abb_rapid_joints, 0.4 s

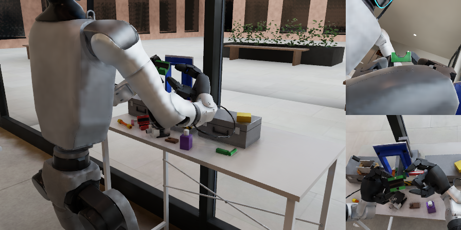R joints -26 -27 25 31 62 -25 46, 281 -66 235, -49 69 54, 86 26 45, 51, tips -27 55 130, -29 116 127, -56 47 56. L joints -53 31 -96 23 -35 -72 61, 251 -14 255, -20 -88 43, 80 11 59, 40, tips 12 54 126, 11 100 131, 44 34 51. Camera -389 -638 381, 72 62 -30, 65 -76 0
T_ROB_R: MoveAbsJ [-26.1,-27.4,25.2,30.8,62.0,-25.2,46.3], vmax, fine, tool0;
T_ROB_R: g_MoveTo 51.2;
T_ROB_R: Set_thumb [-27.2,55.5,129.8];
T_ROB_R: Set_index [-28.9,116.1,127.0];
T_ROB_R: Set_middle [-56.3,47.2,56.0];
T_ROB_L: MoveAbsJ [-52.8,30.6,-96.4,23.2,-35.0,-71.9,60.9], vmax, fine, tool0;
T_ROB_L: g_MoveTo 39.9;
T_ROB_L: Set_thumb [12.2,53.6,126.1];
T_ROB_L: Set_index [10.9,100.3,131.4];
T_ROB_L: Set_middle [43.8,34.1,51.4];

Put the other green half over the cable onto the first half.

T_ROB_R: MoveAbsJ [-25.6,-27.2,25.4,29.8,62.0,-25.2,45.7], vmax, fine, tool0;
T_ROB_R: g_MoveTo 57.8;
T_ROB_R: Set_thumb [-27.1,55.9,129.8];
T_ROB_R: Set_index [-28.8,115.6,126.9];
T_ROB_L: MoveAbsJ [-52.7,30.6,-96.2,22.8,-35.0,-72.0,60.9], vmax, fine, tool0;
T_ROB_L: g_MoveTo 0.0;
T_ROB_L: Set_index [11.0,100.6,131.4];
